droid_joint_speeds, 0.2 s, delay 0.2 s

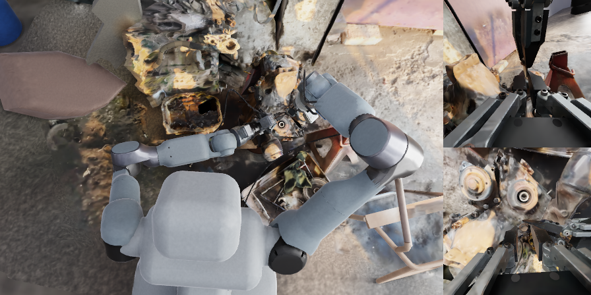R joints -100 -60 39 95 -80 26 28, 535 -281 478, 23 15 -96, -77 63 -9, 21. L joints 10 -74 53 -90 -40 10 -15, 537 -272 454, 57 -81 -17, -81 -51 -28, 6. Camera -49 -39 1575, 35 1 -94, 6 -100 1

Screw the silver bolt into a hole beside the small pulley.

[0.00, 0.00, 0.00, 0.00, 0.00, 0.00, 0.01, 1.00, 0.00, 0.00, 0.00, 0.00, 0.00, 0.00, 0.00, 1.00]
